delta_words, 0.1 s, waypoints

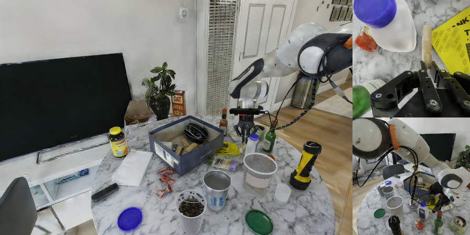R 348 545 757, -10 89 -45, -79 21 58, 15. Camera 591, -2 45 89, 100 5 0

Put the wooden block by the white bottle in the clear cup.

R left 2 up 64 away 19 tipnear 1 tipright 1 close 14
